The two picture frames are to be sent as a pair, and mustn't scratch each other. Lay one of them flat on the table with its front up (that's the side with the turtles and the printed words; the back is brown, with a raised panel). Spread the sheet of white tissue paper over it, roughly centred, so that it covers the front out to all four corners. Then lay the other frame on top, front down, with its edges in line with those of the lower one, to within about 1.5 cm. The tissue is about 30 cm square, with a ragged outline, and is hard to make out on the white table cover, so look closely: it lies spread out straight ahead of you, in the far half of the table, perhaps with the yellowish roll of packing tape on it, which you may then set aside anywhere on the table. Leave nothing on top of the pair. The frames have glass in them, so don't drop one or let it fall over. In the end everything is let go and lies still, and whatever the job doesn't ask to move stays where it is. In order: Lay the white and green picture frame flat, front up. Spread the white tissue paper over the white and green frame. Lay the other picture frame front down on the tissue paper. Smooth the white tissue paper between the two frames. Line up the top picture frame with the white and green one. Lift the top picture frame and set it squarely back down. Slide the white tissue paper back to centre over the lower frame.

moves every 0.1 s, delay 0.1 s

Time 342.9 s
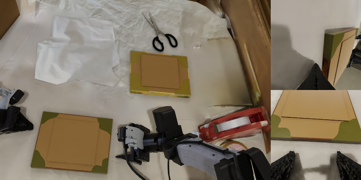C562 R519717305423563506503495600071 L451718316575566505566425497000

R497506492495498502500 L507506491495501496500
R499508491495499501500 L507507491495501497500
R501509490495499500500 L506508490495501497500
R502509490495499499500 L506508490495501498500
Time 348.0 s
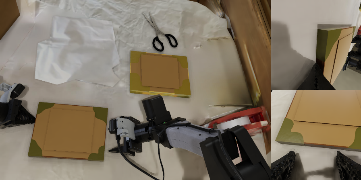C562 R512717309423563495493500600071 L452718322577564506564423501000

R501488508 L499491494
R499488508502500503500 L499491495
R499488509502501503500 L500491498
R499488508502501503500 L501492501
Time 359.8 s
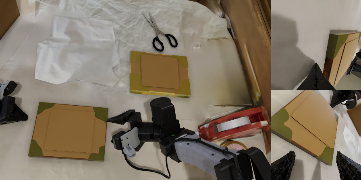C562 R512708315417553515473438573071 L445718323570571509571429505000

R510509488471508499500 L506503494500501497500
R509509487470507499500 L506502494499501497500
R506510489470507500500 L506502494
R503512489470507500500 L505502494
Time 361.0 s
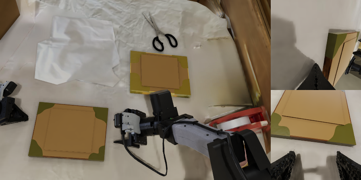C562 R516715316423564504495488599071 L446718323572568510568427505000

R492505486490497503500 L502502497
R494505487491497503500 L502502497
R495505487492497503500 L502502497
R495504487492497503500 L502502497
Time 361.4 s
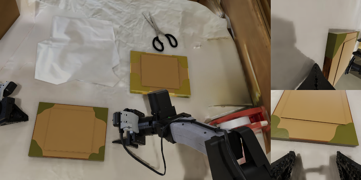C562 R515715316423564503497492600071 L446718323573568510568427505000

R495504487493497503500 L502502497
R495503489494497502500 L502502497
R497501492496498502500 L502502497
R498500496 L502502497
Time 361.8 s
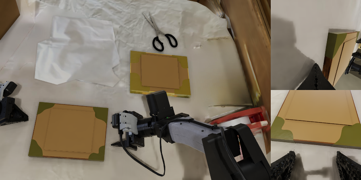C562 R514716313422562498495497600071 L446718323573568510568427505000

R499500498 L502502497
L502502497
L502502497
L502502497
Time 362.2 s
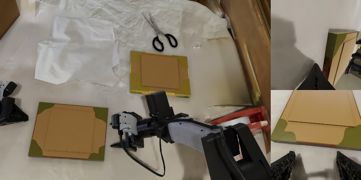C562 R513716312421561496494498600071 L446718323573568510568427505000

L502502497
R500501501 L504500497499501497500
R499501502 L507497497500501495500
R499501502 L507497498500501495500
R497501502 L509497499500502495500
R496501502 L510497501500503496500
R496501503 L512496501501503496500
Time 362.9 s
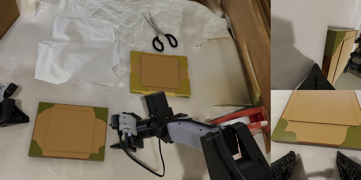C562 R513717312421562495494500600071 L447718322574566509566425505000

R496501504 L512497502501503496500
R497501504 L510497503501503497500
R497500505503500500500 L507497504501502498500
R498501505503501500500 L505497505
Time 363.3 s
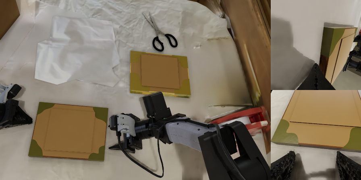C562 R512717311421562494493501600071 L449718321575565506565424504000

R499500505503501500500 L504497505
R499501505503501500500 L504497505
R500501505503501500500 L504497505
R500501505503501500500 L503497506
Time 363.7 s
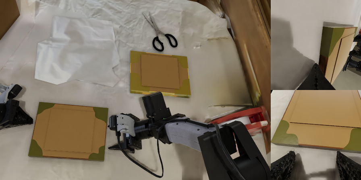C562 R512717311421561494493501600071 L450718321576565506565424504000

R500501505503500499500 L501497506
R501501504 L500497505
R501501503 L499497504
R501500503 L499497503
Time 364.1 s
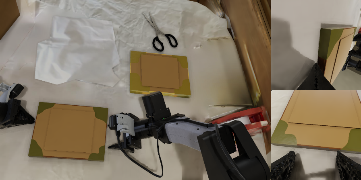C562 R512717311421561495494501600071 L451718321576565505565424503000

R501500503 L499497503
R501500502 L499497502
R501500502 L500497502
R501500502 L500498502
L500497502
L500498501
L500498501
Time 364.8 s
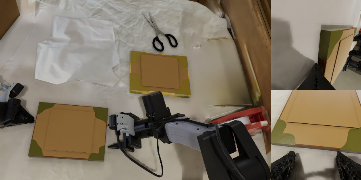C562 R512717312422562495494499600071 L451718322576565506565424503000

L500498500
L500498501
L500498500
L500498500
L500498500
L501498500
R498500500 L504498500500501499500
R495500501500501500500 L507497500500502499500
R494499500500500501500 L508496500500502498500
R493498499 L510496499500503497500
R491496500501499503500 L513494496499503495500
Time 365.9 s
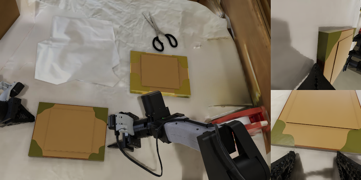C562 R511717312422562496493498600071 L451717322576565506565424501000

R489493500502498505500 L515492495499503493500
R485488501503497508500 L517491493499503492500
R482483501505495510500 L520489492499504490500
R480476502508492514500 L520489492499504490500
R479470503511490518500 L520489492499504490500
R480468503514488521500 L520489492499504490500
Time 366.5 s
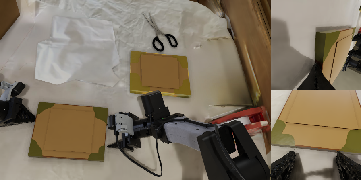C562 R511717312422562496493498600071 L452717323576565505565424501000

R481466502517486523500 L520489493499504490500
R481465500518484524500 L519490493499504490500
R482465494517482525500 L518490493499504490500
R481463492517481526500 L516490494499503491500
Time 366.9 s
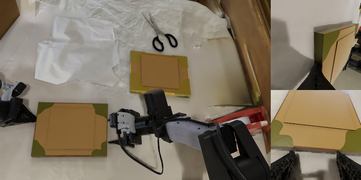C562 R511716316420560500491488599071 L452717322576565505565424500000

R480462493518481526500 L516490494499503491500
R479461493520484526500 L516490494499503491500
R478462492522485526500 L516490494499503491500
R478463490522487524500 L516490494499503491500
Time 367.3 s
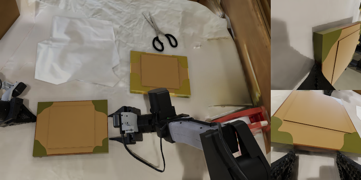C562 R511713318415553504489475596071 L452717322576564505565424500000

R478461492522489524500 L515490494499503491500
R477460492518495522500 L515490494499503491500
R477461491513500520500 L515490494499503491500
R477464488509503517500 L515491494499503491500
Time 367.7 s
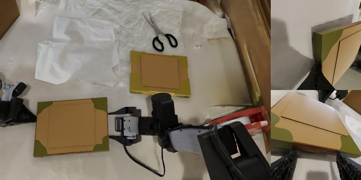C562 R510711320411544513494459591071 L453717322576564505564423500000

R477465488509505516500 L515491494499503491500
R477464488509505516500 L514491494499503491500
R477464488509506516500 L514491494499503491500
R476464487508505516500 L514491494499503491500
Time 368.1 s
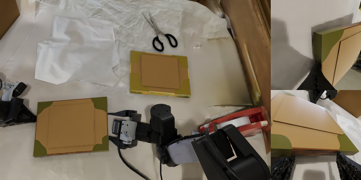C562 R508710320413539528509455589071 L453717322576564505564424500000

R477466486507505515500 L514490494499503491500
R479470488502507515500 L512492495499502492500
R481475489498508515500 L510493496499501493500
R484480491495510515500 L507495497499501495500
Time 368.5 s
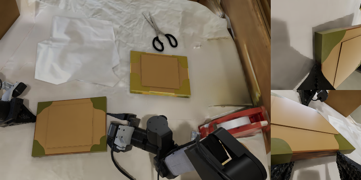C562 R506707319416534542522451584071 L453717322576565505565424500000

R486485491493511514500 L505496498499501496500
R490492492492511511500 L501498499499500498500
R494497493492511509500 L497500500499499500500
R500496493495507508500 L498500500
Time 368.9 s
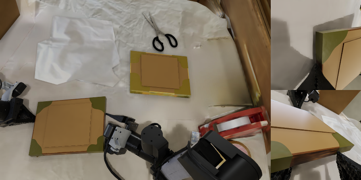C562 R504705319421531553536454581071 L452717322576565505565424500000

R505494492499504507500
R504490494505500504500
R501487496511497502500 L497500500
R499483498515495500500 L494501501
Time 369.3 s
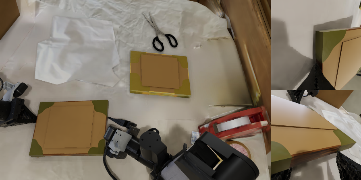C562 R506708317424534555539456581071 L453717322577564504564423500000

R499482499517494499500 L494501501
R499481499518494498500 L494501501
R498480498519493498500 L495501501
R496479496519490498500 L496501500
